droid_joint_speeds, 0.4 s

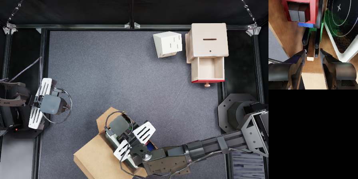R joints 17 17 -7 -29 68 73, -49 24 157, 34 31 -89, -68 74 0, 26. L joints 20 -41 41 -21 65 35, 24 225 222, -15 -52 -84, 98 -18 -7, 0. Camera -3 -1 857, 14 0 -99, 0 -100 0

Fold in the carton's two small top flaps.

[0.20, -0.11, -0.20, -0.14, 0.37, 0.05, 0.63, 0.36, 0.31, -0.01, -0.61, 0.04, 1.01, 1.00]
